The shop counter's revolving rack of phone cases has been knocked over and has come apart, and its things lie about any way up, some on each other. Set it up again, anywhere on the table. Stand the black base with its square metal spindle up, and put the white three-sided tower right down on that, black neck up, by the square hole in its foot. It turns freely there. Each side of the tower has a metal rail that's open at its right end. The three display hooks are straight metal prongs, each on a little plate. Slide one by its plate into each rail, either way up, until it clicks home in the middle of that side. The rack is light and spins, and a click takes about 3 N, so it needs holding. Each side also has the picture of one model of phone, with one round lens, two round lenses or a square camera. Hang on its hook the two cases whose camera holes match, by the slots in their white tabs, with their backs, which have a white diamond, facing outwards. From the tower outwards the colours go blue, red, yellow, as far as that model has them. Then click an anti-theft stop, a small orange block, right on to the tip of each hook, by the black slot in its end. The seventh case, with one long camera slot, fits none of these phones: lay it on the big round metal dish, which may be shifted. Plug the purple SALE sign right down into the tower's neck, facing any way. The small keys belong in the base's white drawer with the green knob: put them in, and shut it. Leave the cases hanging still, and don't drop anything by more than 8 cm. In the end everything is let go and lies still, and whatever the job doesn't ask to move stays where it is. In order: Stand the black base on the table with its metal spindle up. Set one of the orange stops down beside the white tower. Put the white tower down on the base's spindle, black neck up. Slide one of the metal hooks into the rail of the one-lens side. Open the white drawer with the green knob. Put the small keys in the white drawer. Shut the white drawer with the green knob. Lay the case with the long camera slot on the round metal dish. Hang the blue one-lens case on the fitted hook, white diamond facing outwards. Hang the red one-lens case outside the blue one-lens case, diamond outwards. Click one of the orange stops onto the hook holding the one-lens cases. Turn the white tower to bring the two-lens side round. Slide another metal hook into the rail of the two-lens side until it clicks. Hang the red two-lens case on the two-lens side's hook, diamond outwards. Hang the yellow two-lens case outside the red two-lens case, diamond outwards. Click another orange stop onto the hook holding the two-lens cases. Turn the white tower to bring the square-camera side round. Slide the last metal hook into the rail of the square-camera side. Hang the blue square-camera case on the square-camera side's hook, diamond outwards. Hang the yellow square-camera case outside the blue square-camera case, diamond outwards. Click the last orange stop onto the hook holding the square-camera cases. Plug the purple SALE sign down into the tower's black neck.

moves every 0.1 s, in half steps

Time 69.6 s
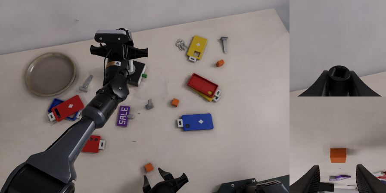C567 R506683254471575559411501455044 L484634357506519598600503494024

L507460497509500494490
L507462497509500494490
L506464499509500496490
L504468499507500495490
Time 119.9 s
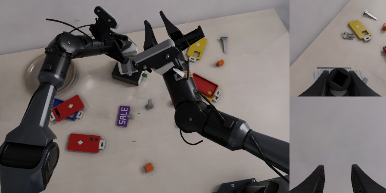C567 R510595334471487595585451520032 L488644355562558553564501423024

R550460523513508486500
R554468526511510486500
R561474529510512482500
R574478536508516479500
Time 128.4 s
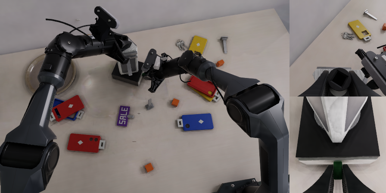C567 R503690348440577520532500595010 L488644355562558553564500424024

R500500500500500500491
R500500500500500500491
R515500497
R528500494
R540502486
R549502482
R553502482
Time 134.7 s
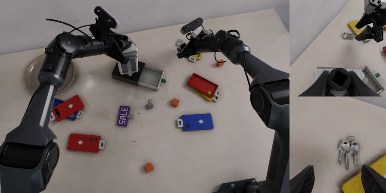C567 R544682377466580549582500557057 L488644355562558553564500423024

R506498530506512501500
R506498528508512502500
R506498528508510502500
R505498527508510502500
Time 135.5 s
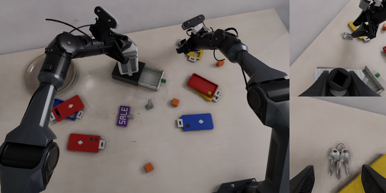C567 R545683382468578553587501550057 L488644355562558553564500423024

R500498508
R500498508
R500498508
R501498506
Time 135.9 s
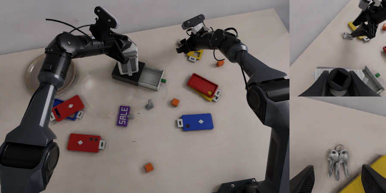C567 R545683382469578554587500550057 L488644355562558553564500423024

hold
hold
hold
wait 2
R501512504500494500500
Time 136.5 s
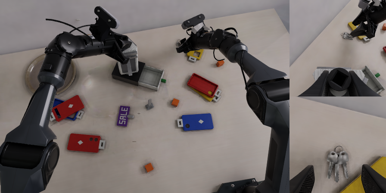C567 R545683383469578555587500550057 L488644355562558553564500423024

R502524509500490500500
R500534512500488498500
R497536514498490500500
R502524509498494502500
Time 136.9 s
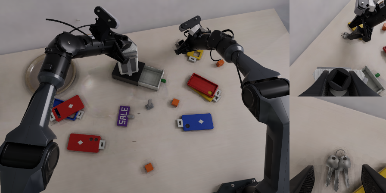C567 R544687385466577554584498555057 L488644355562558553564500423024

R499518506
R497516505
R495516505
R496514501
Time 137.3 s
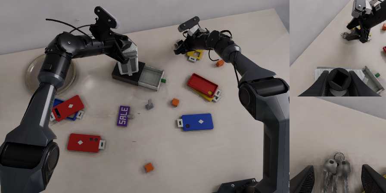C567 R543690387466577554583498556057 L488644355562558553564500423024

R494512501
R493512503
R493514503
R494516501
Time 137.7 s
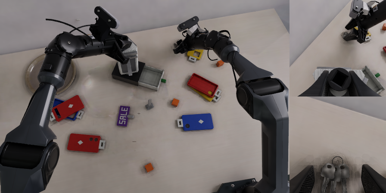C567 R543691389466576555584498555057 L488644355562558553564500423024

R496514497
R497510495
R497504493
R497504493
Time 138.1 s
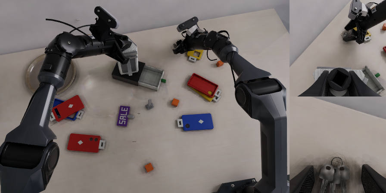C567 R543693389466576555584498555057 L488644355562558553564500423024

R498504491
R498504491
R497502493
R499502496
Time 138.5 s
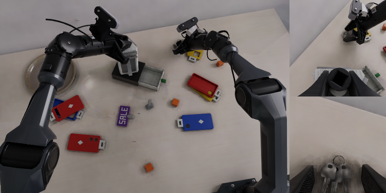C567 R542693389465577553583499555057 L488644355562558553564500423024

hold
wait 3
R507490495
R513480488
R518470481
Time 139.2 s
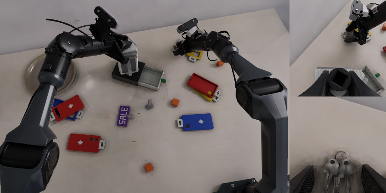C567 R542693387465578552583500556057 L488644355562558553564500423024

R519458477
R524448474
R530442474
R526456485
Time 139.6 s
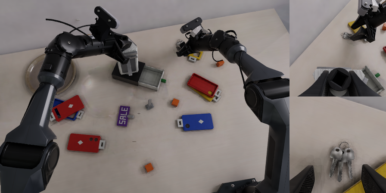C567 R545686382465578551582500557057 L488644355562558553564500423024

R519472496
R512486502
R510492502
R509492504
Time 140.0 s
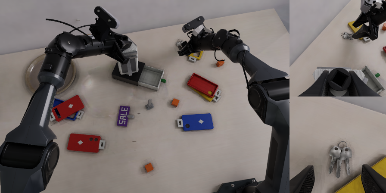C567 R545684381465578551582500557057 L488644355562558553564500423024

R509492504
R509492504
R507492506
R503494505
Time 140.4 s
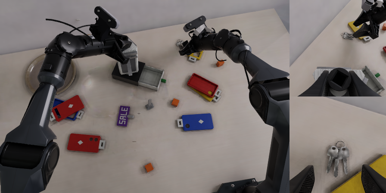C567 R547684381465578552583500556057 L488644355562558553564500423024

hold
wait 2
R492510509
R482522517500504500500
R479530522
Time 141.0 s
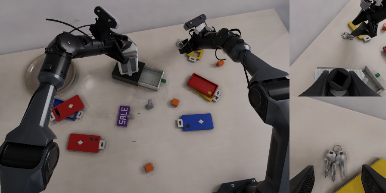C567 R546684384465577554584500554057 L488644355562558553564500423024

R479540520
R481536510
R482532507
R484530507
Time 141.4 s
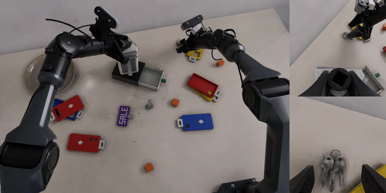C567 R545687386466577555585500553057 L488644355562558553564500423024

R484528507
R485526503
R485526501
R485526503
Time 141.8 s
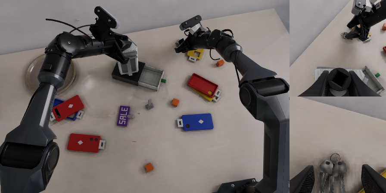C567 R544689388466576555585500553057 L488644355562558553564500423024

R485528505
R483528503
R486526497
R487522493496496497500
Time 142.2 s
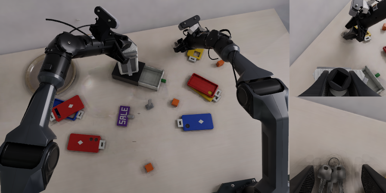C567 R544691390466576556585499553057 L488644355562558553564500423024

R488518491496496497500
R489518492496496497500
R489518492
R489518492
R491516494
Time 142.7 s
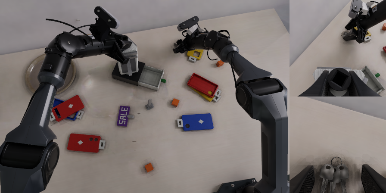C567 R543692389466577555585499553057 L488644355562558553564500423024

R495510495
R498504498
hold
hold
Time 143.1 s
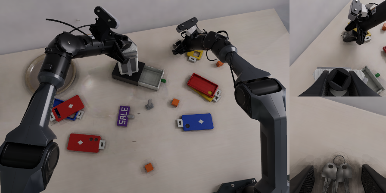C567 R542693389466577554584499554057 L488644355562558553564500423024

R506490493
R513480488
R518470481
R517458477
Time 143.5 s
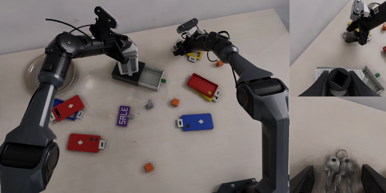C567 R543692386467578552584499555057 L488644355562558553564500423024

R524448472
R529442469
R524456483
R517470495504504503500
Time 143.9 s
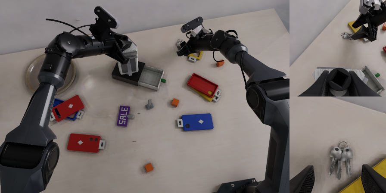C567 R545685381466578552583499556057 L488644355562558553564500423024

R512484502
R510490502
R510490502
R509490504
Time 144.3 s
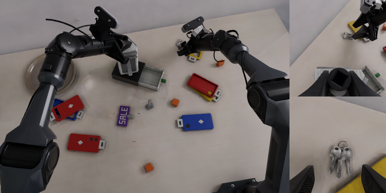C567 R545685381466578552583500555057 L488644355562558553564500423024

R509490504
R507492506
R504494503
hold
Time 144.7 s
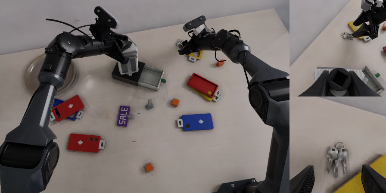C567 R546683382466577553584500554057 L488644355562558553564500423024

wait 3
R492512509
R484524517
R481532523
R479540520
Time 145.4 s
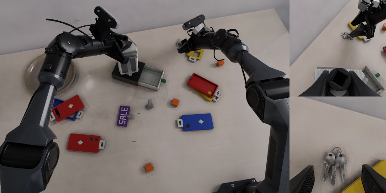C567 R546685385466577555585500553057 L488644355562558553564500423024

R485532511
R484528509
R484524509
R484524509
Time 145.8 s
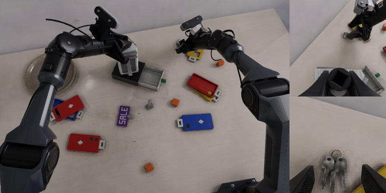C567 R545688387466577555585500553057 L488644355562558553564500423024

R487522505
R487522505
R487524505
R484526507
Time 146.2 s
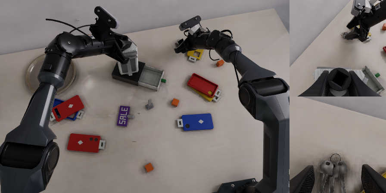C567 R544690388466576555585500553057 L488644355562558553564500423024

R485524505
R487520501
R489518496
R489516494
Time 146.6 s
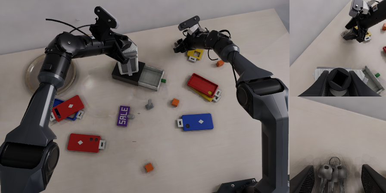C567 R543691389466576555585499553057 L488644355562558553564500423024

R489514494496496497500
R489516494496496497500
R491514492
R495510495
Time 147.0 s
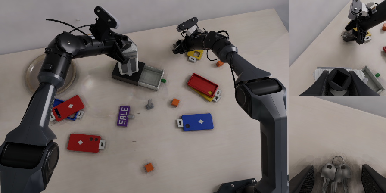C567 R542693389467577554584499554057 L488644355562558553564500423024

R498504498
hold
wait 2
R507490495
R513480488
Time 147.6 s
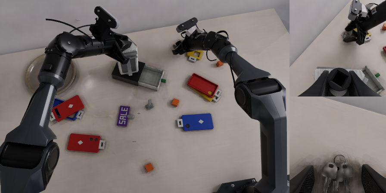C567 R542693388466578553584499554057 L488644355562558553564500423024

R519470479
R517458475
R524446474
R530440474
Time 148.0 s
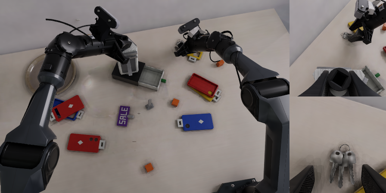C567 R544688383466579552583500556057 L488644355562558553564500423024

R526454485504504503500
R517472495504504503500
R512486500
R510492500
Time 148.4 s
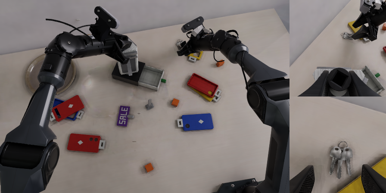C567 R545685381466578552583500555057 L488644355562558553564500423024

R510490502
R511486504
R509486506
R507492506
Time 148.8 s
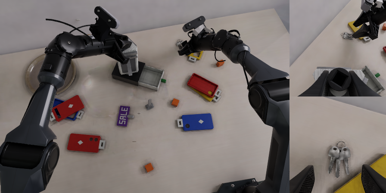C567 R546684381466578553584500554057 L488644355562558553564500423024

R504496503
hold
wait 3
R492512509
R484524517
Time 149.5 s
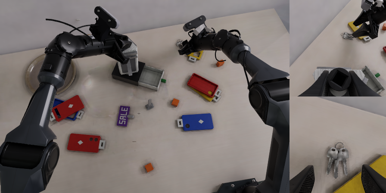C567 R546683382466577554584500554057 L488644355562558553564500423024

R481532523
R479540520
R483532511
R482528508
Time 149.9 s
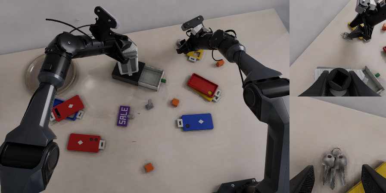C567 R545687385466577554585500553057 L488644355562558553564500423024

R481524510
R483526511
R487524505
R487524503
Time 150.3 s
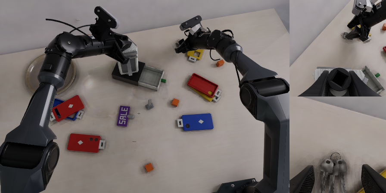C567 R544689388466576555585500553057 L488644355562558553564500423024

R485524503
R483526505
R483526503496496497500
R484524499496496497500
